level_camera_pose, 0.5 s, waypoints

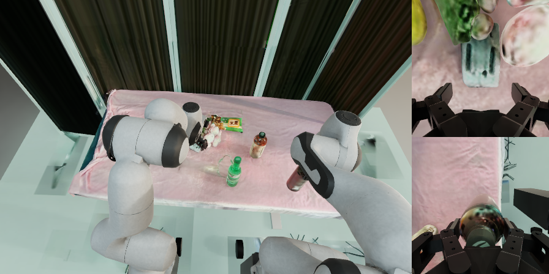R 416 833 423, 0 100 0, -11 0 -99, 58. L -36 1049 669, 2 100 6, 89 1 -46, 85. Camera 1098, 2 82 57, 100 -2 0
R604708356500600500489500401058 L491762417502600506589501454085

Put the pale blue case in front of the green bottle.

R604708356500600500489500401019 L491771419503600506588500453085
